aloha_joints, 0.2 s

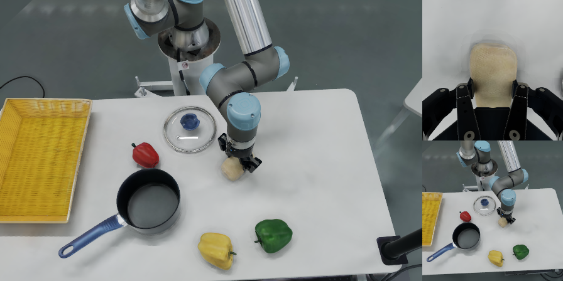R joints 148 -113 -111 -47 91 72, 405 393 17, 0 0 -100, -25 -97 0, 54. Camera 816 540 978, -41 -23 -88, -46 89 -2
[2.578, -1.972, -1.935, -0.818, 1.585, 1.250, 0.61]

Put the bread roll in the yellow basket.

[2.578, -1.952, -1.924, -0.849, 1.585, 1.250, 0.15]
